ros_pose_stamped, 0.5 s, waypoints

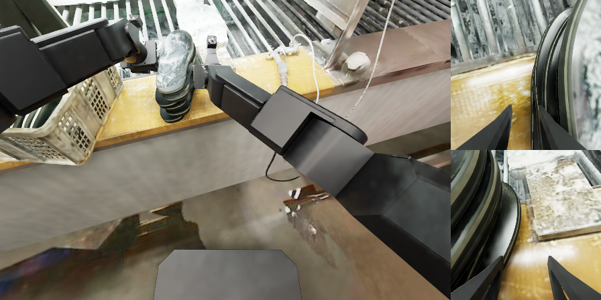R 765 80 42, 75 25 -61, 19 -97 -16, 51. L 757 244 76, 46 -13 -88, 1 -99 15, 31. Base. Camera 217 23 483, 52 -1 -85, 0 -100 1
right_pose: {position: {x: 0.7651, y: 0.0802, z: 0.0423}, orientation: {x: -0.895, y: -0.052, z: -0.427, w: 0.114}}
right_gripper: {position: 0.0514}
left_pose: {position: {x: 0.7567, y: 0.2444, z: 0.0765}, orientation: {x: 0.969, y: 0.024, z: 0.235, w: 0.073}}
left_gripper: {position: 0.0309}
base: {forward: 0.0000, left: 0.0000, turn_left: 0.000}

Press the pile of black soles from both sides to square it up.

right_pose: {position: {x: 0.7698, y: 0.0861, z: 0.0450}, orientation: {x: -0.893, y: -0.058, z: -0.433, w: 0.107}}
right_gripper: {position: 0.0524}
left_pose: {position: {x: 0.7561, y: 0.2341, z: 0.0763}, orientation: {x: 0.969, y: 0.024, z: 0.234, w: 0.072}}
left_gripper: {position: 0.0297}
